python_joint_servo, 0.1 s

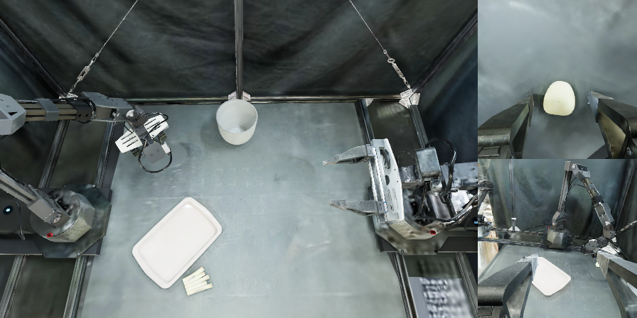R joints 2 -56 66 -5 -14 -1, -6 -169 329, -4 100 5, 99 4 11, 65. L joints 50 5 41 1 43 101, 234 280 13, 0 -1 -100, -60 80 0, 63. Camera -191 1 821, 43 0 -90, -1 -100 0
right.servo_j([0.033, -0.974, 1.152, -0.091, -0.250, -0.014])
right.gripper.move(0.065)
left.servo_j([0.881, 0.088, 0.721, 0.021, 0.746, 1.766])
left.gripper.move(0.063)

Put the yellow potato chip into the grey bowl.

left.servo_j([0.876, 0.088, 0.717, 0.020, 0.738, 1.762])
left.gripper.move(0.051)
